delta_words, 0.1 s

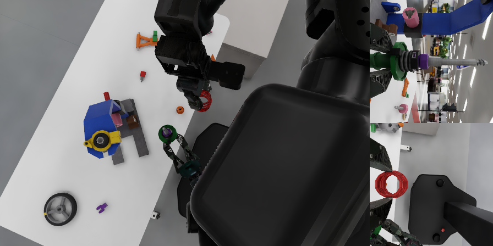R 55 669 201, 26 96 -7, -30 1 -95, 45. L -59 846 102, -55 -1 84, 84 -2 55, 26. Camera 958, 0 98 18, 100 0 0

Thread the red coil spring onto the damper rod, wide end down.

R left 14 up 36 near 28 cw 8 tipleft 1 close 45 L right 0 tipaway 0 close 26
